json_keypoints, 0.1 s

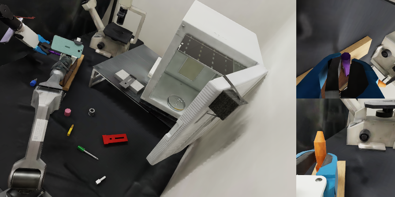R 661 178 99, 88 44 -19, 44 -90 -1, 21. L 549 262 78, 64 -24 -73, 76 33 56, 14. Camera -174 -509 867, 74 13 -66, 47 -80 37
{"right": {"points": [555.7, 125.9, 121.8, 651.9, 196.9, 98.9, 670.3, 159.8, 98.6]}, "left": {"points": [472.0, 290.1, 165.2, 561.9, 267.4, 87.1, 536.0, 256.0, 68.0]}}

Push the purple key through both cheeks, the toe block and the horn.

{"right": {"points": [554.8, 126.9, 125.7, 655.5, 189.6, 104.1, 665.6, 169.0, 104.0]}, "left": {"points": [472.0, 289.9, 165.3, 556.5, 264.9, 83.3, 541.3, 258.2, 72.2]}}
